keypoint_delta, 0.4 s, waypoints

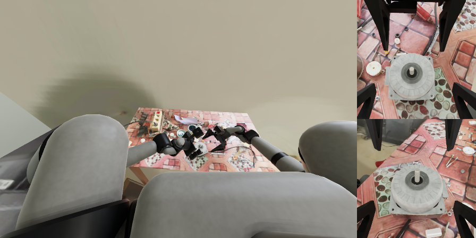R 176 563 337, -84 42 -33, -37 0 93, 89. L 102 531 307, 70 66 28, 38 -1 -92, 89. Base. Camera 633, 0 72 70, 100 0 0

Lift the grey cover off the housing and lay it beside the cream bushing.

R501499501500501501499500501 L501499501498500507501498498
